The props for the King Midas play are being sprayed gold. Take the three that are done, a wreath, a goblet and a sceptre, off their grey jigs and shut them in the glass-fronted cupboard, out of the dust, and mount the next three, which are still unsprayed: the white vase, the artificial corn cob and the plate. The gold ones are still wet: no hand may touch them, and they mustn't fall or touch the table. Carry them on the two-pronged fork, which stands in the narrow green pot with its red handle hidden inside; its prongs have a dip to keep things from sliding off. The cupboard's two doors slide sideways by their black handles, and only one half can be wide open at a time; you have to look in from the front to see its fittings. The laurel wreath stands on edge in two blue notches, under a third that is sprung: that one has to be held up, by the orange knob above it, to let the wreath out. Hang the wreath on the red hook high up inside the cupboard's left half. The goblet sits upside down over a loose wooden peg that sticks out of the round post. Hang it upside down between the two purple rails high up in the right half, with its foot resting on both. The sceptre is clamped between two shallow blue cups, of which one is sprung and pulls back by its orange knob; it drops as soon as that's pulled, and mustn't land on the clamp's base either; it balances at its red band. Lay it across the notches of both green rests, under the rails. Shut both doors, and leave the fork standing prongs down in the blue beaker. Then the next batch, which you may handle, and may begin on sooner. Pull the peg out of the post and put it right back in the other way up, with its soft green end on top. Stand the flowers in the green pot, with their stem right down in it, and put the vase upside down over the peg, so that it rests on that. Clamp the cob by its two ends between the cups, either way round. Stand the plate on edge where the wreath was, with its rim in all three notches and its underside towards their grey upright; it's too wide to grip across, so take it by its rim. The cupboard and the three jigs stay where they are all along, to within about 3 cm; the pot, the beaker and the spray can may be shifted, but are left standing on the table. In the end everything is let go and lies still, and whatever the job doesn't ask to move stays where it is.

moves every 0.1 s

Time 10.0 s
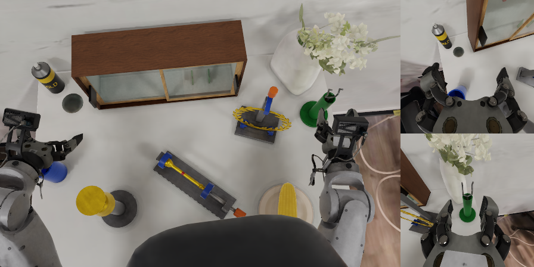C573 R584701328507514599600499493066e558699189 L408700314513558581598501483121e431697199

R499499506503503501500
R498498506503502501500
R499499506503502501500e503501503
R499499505503502500500e505501502
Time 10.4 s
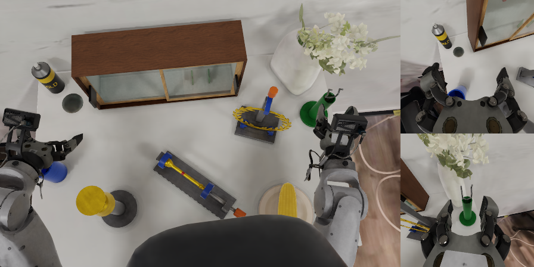C573 R585701330511510599599500489066e557700190 L408700314513558581598501483121e431697199

R498500503
R499500501
hold
hold
R503499499500492500500
